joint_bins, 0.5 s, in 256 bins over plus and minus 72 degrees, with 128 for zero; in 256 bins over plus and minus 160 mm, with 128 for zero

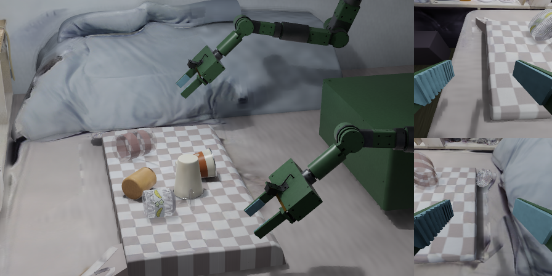R joints 107 -78 -87 -81 14 53 -7, 677 -404 127, 73 -1 -69, 1 -100 3, 86. L joints -83 -88 102 -98 12 43 -18, 640 387 88, 76 -2 -65, -1 -100 2, 86. Torso joints 210. Base. Camera 1013 1691 912, -18 -89 -41, -98 19 0

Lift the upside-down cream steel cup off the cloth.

128 128 128 128 128 128 128 255 128 128 128 128 128 128 128 255 128 147 131 128
